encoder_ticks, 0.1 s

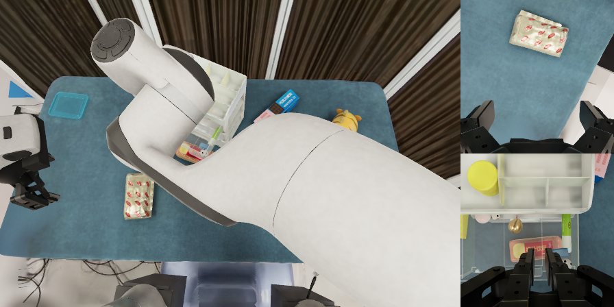R joints 11 14 33 -105 -24 120 32, 506 141 285, 23 -10 -97, -38 -93 1, 13. L joints 15 -43 9 -150 6 108 39, 298 395 337, 2 1 -100, -90 -44 -2, 85. Camera 186 -4 850, 37 4 -93, 8 -100 -1
2178,2209,2419,856,1773,3415,2412,13,2224,1558,2147,345,2121,3279,2494,85

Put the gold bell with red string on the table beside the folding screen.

2219,2268,2397,867,1670,3457,2500,24,2224,1558,2147,345,2121,3279,2494,85
